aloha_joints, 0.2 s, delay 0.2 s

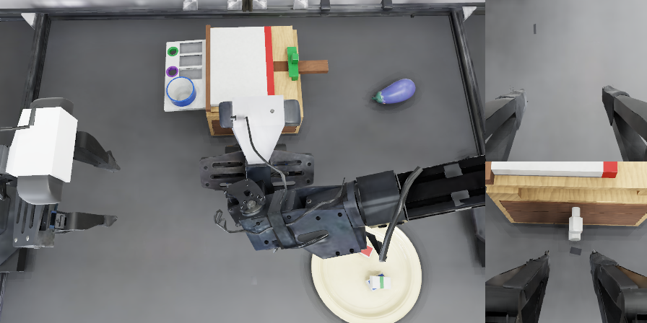R joints 7 28 -2 -44 75 111, 86 -6 114, 68 1 -73, 2 -100 1, 31. L joints -2 -35 47 1 43 -2, -3 179 206, 0 -58 -82, -100 0 0, 59. Camera -116 8 679, 30 1 -95, -1 -100 -1
[-0.032, -0.616, 0.817, 0.019, 0.758, -0.033, 0.94, 0.124, 0.486, -0.032, -0.776, 1.316, 1.946, 0.49]

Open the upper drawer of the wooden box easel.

[-0.032, -0.616, 0.817, 0.019, 0.758, -0.033, 0.94, 0.102, 0.510, 0.014, -0.824, 1.267, 1.998, 0.49]
